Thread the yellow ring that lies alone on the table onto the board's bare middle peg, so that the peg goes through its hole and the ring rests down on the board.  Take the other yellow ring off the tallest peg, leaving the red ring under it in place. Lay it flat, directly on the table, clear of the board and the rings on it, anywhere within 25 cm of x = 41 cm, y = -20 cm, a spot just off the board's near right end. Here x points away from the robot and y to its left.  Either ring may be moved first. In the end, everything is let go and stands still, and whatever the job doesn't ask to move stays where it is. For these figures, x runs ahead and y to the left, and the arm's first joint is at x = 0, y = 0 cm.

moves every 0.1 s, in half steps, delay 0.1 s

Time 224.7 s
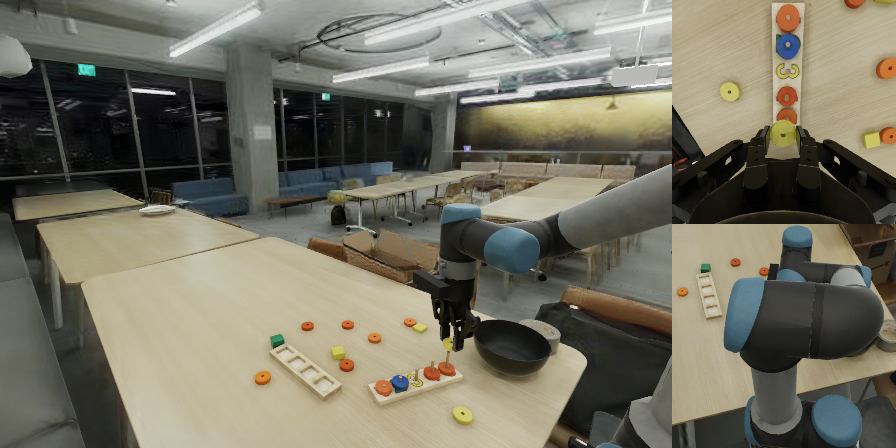C514 R568611409500600499465501594033

R564552371
R548610403
R532644436
R518636464
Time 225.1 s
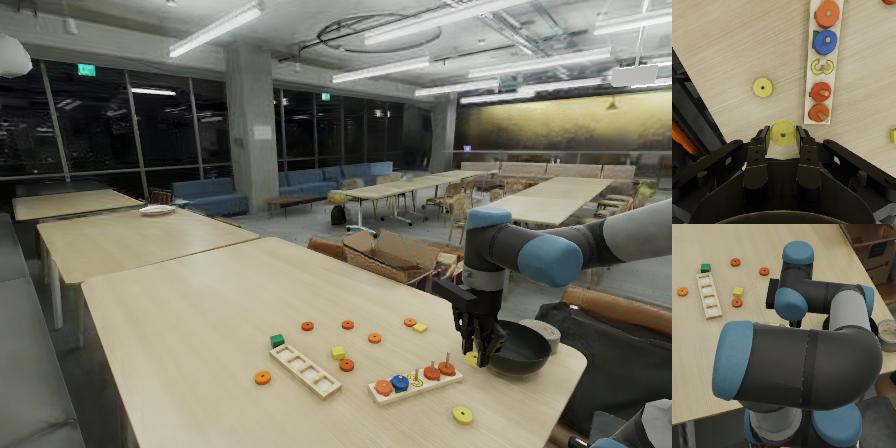C514 R575614395500600499465501594033

R509618482
R504588491
R503564495
R502540496
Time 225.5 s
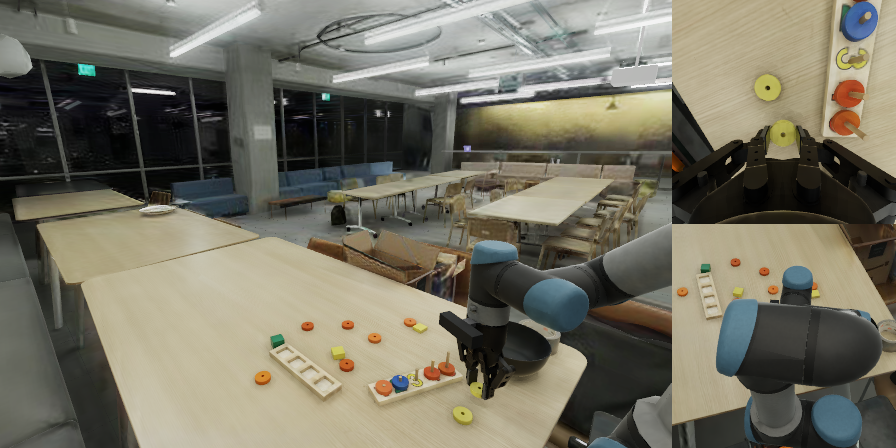C514 R576628392500600500465500594033

R501524498
R500514500
R500508500
R500504500
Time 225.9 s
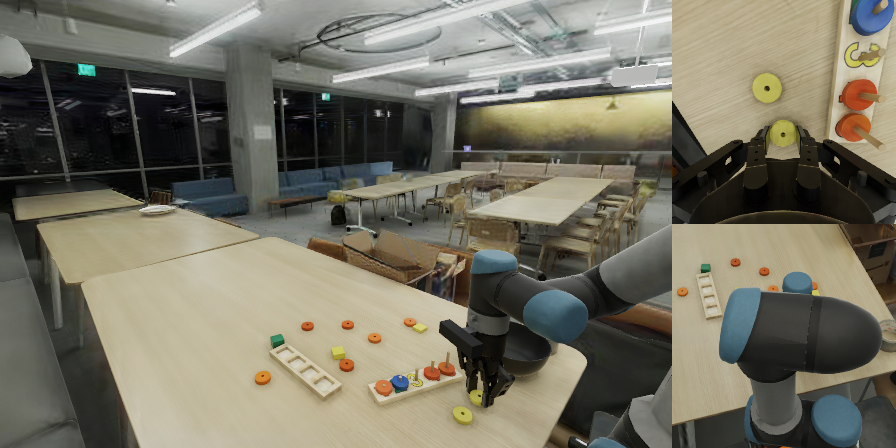C514 R577632391500600500465500594033

hold
hold
hold
hold
R500500500500500500540
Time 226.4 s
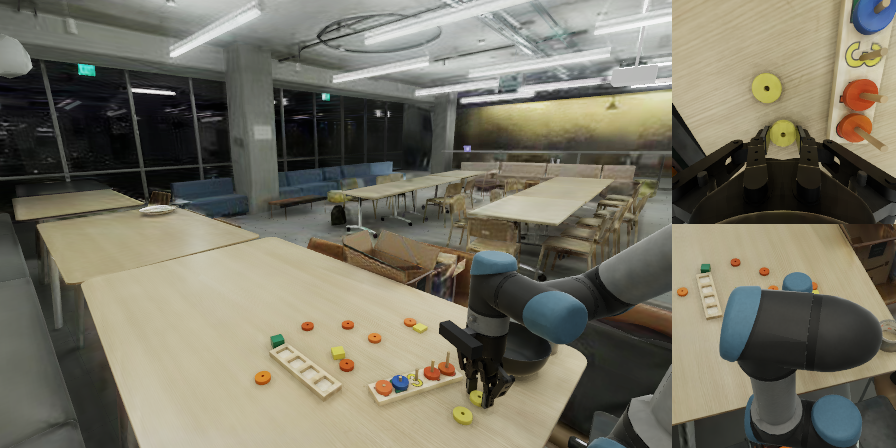C514 R577632391500600499465501594033

R500500500500500500540
R500500500502500501540
R500500500500500500540
R498488499500500500530
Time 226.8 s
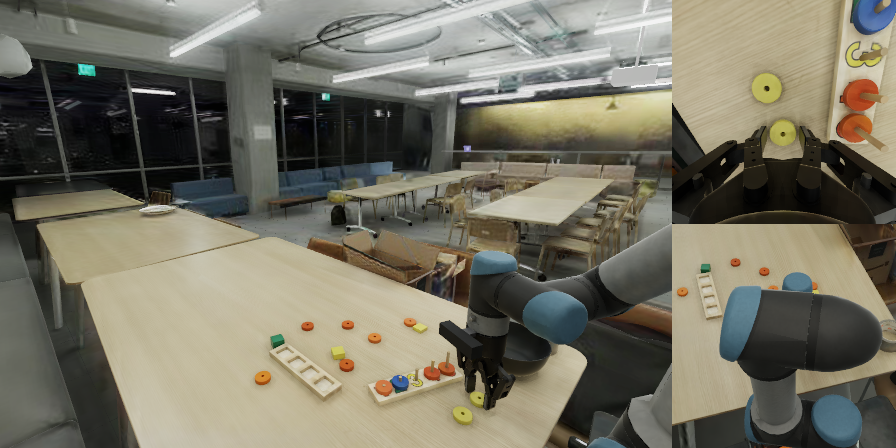C514 R577632391500600500465501594050

R496478498500500500515
R479462485
R461448471
R436464453
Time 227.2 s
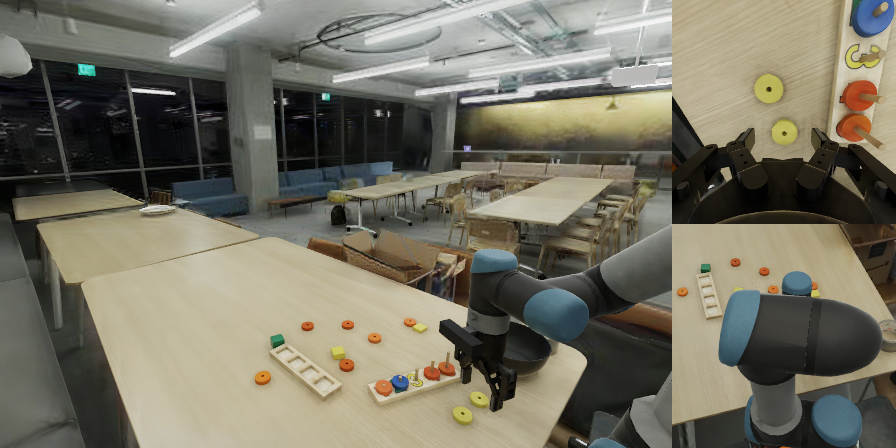C514 R576631390500600499465501594073

R419482437
R428508446502502501500
R443526458
R462532474
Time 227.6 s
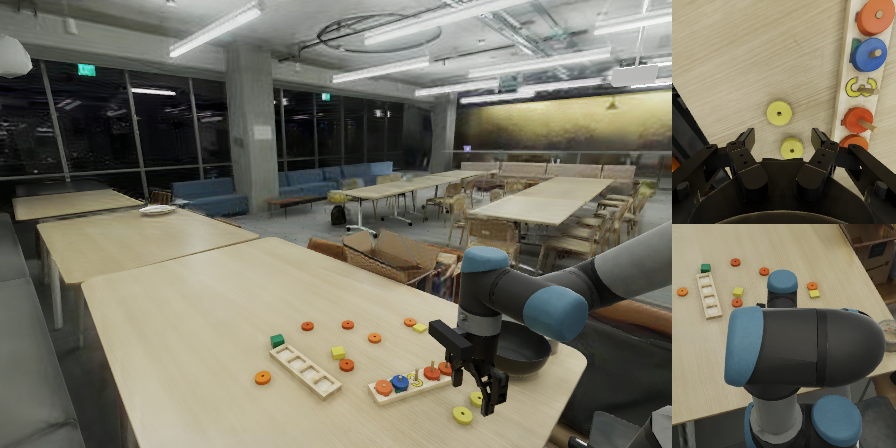C514 R568628384500600499465501594073

R477532484
R487524491
R494516495
R497508496
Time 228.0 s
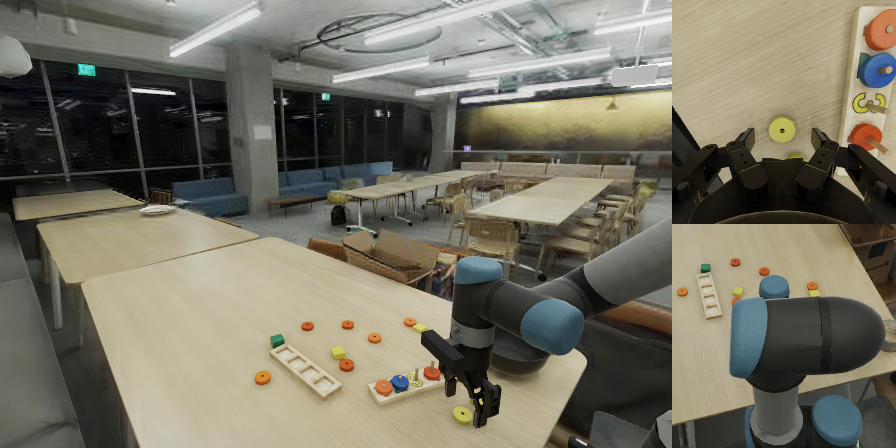C514 R565632382500600500466500594073

R499504497
hold
hold
hold
R498500499500500500460
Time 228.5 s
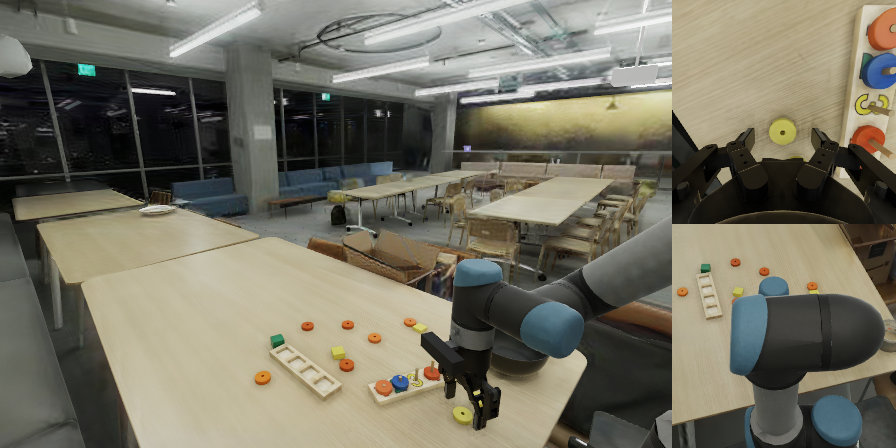C514 R565632382500600500466500594073

R498500499500500500460
R498500499500500500460
R500500500500500500460
R499500502500500500460
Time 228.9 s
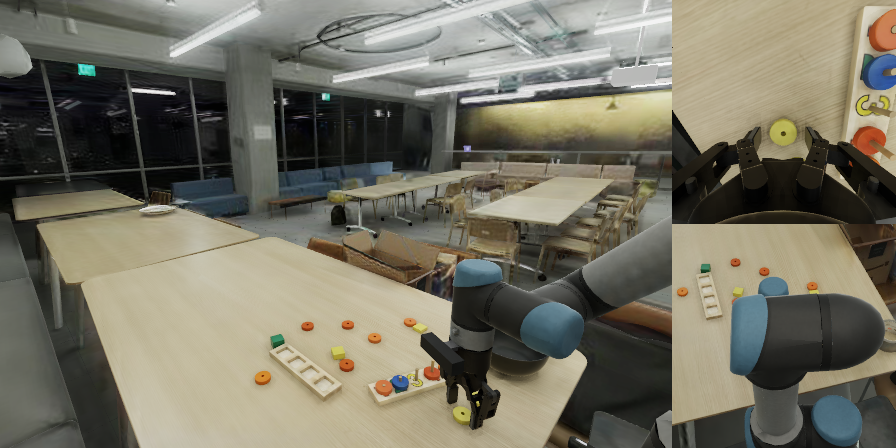C514 R565633381500600500466500594049

R499500502500500500460
R500498500500500500466
R500498500500500500466
R500498500500500500466
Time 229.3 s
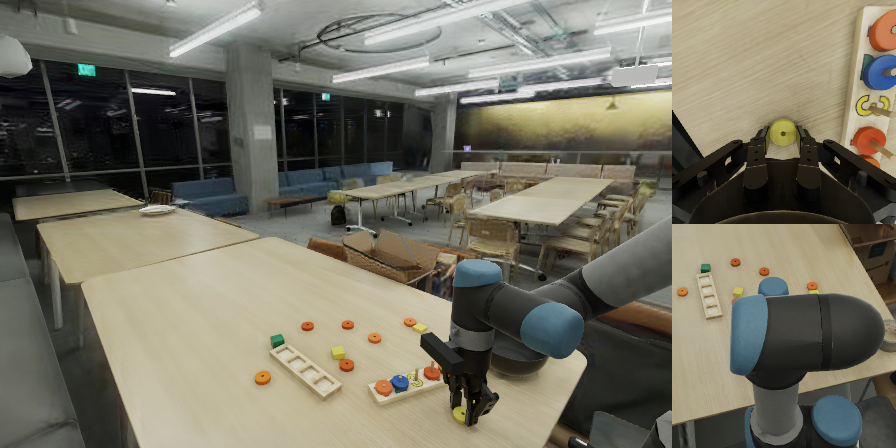C514 R565633381500600500466500594034

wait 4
R499484502
R499470502
R497432505
R495396511
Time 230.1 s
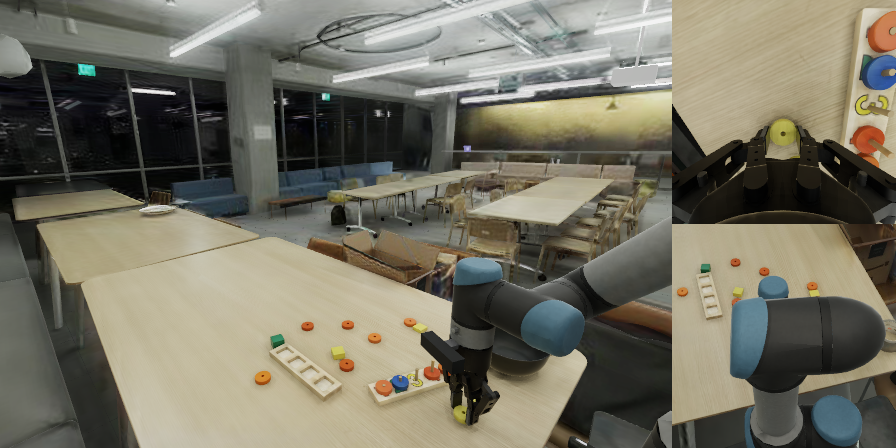C514 R565631381500600500466500594034

R466382546
R440378580
R414410614
R396442638
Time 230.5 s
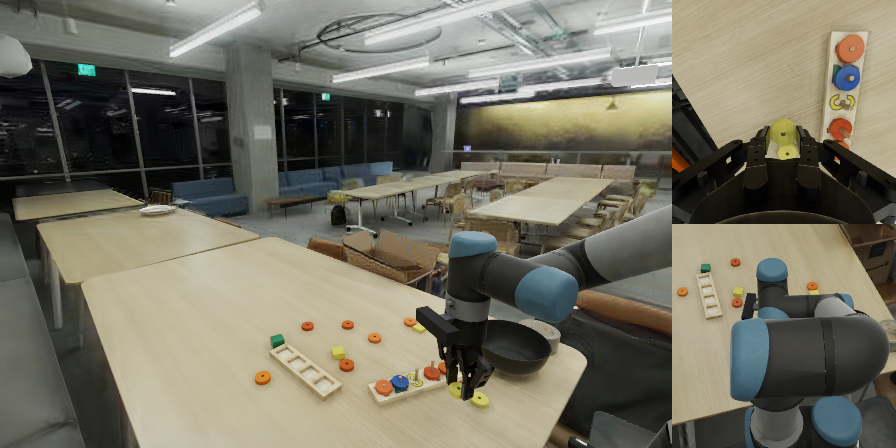C514 R561618386500600500466500594034

R406488625
R421522604
R447540570
R467546544
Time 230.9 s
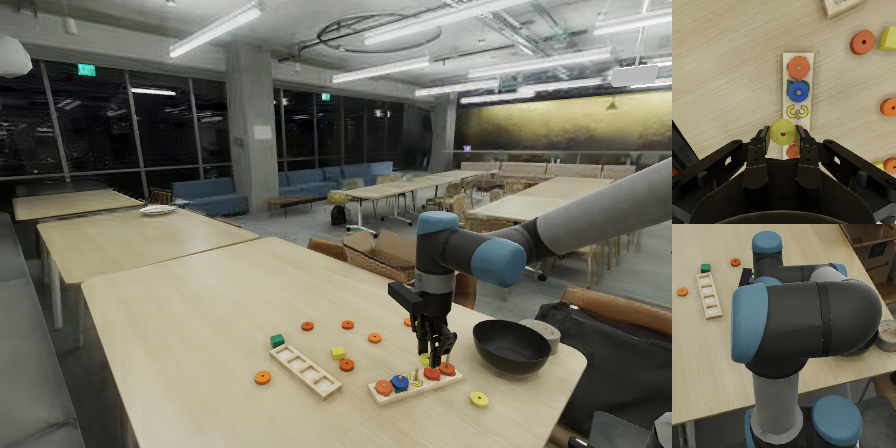C514 R550615400500600500466500594034

R481536524
R491524513
R494514508
R497508505
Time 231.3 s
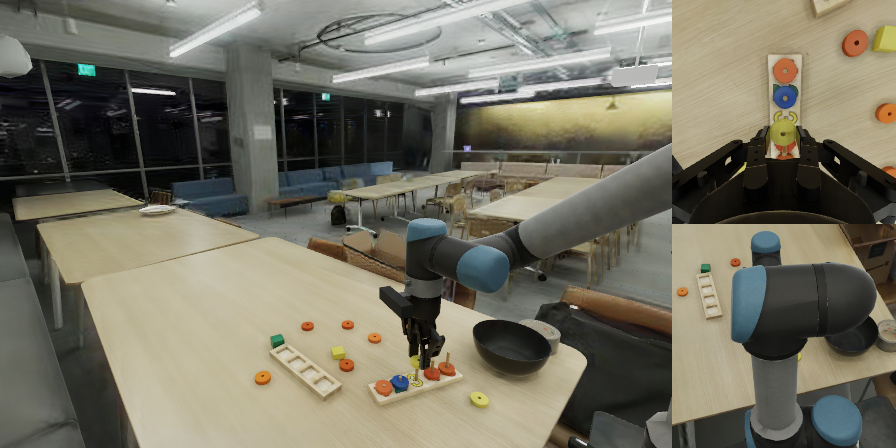C514 R548619404500600500466500594034

R498504504
hold
hold
hold
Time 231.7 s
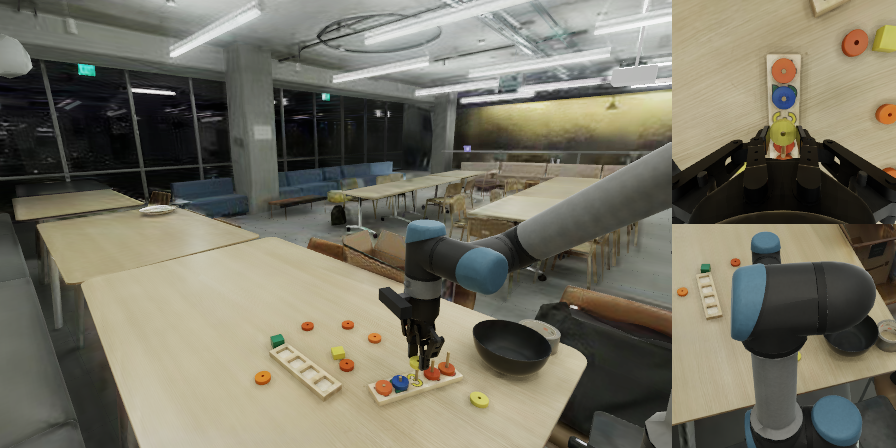C514 R547620404500600500466500594034

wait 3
R499500497
R499502497
R500502496
R500504496
R500506496
R500508496
R501510494
R503510495
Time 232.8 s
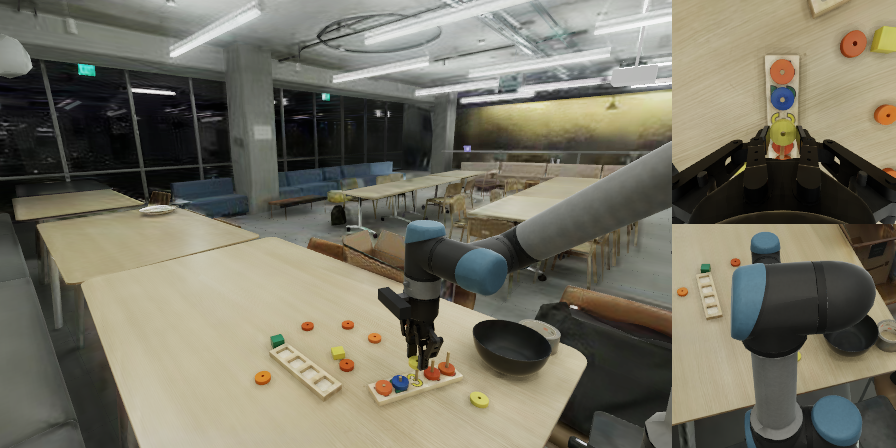C514 R547620405500600500466500594034

R503510495
R503510495
R503512495
R503510495
